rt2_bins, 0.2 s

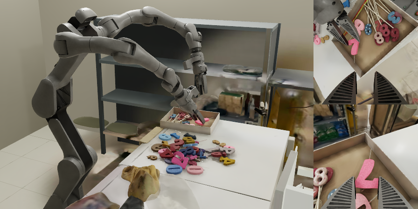R 600 201 41, 36 50 -79, 85 -53 5, 55. L 582 358 163, 29 -30 -91, -64 65 -42, 44. Camera 1018 -1670 832, -32 88 -34, 94 34 0

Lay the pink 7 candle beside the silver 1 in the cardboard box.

0 129 128 124 128 128 128 147 128 128 128 128 128 128 160
